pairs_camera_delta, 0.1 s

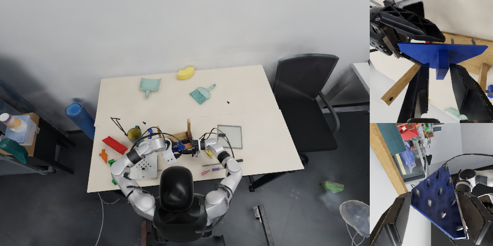R -28 126 1040, -100 8 -1, 6 72 -70, 55. L -48 122 1018, 43 13 89, -86 38 35, 24. Camera 1110, -2 -48 -88

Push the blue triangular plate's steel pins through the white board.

R: position x=+0 y=+0 z=+0 rotation rx=-0.1 ry=+0.0 rz=+0.0 grip=-41 | L: position x=+1 y=+0 z=+4 rotation rx=+0.0 ry=+0.0 rz=+0.0 grip=-24
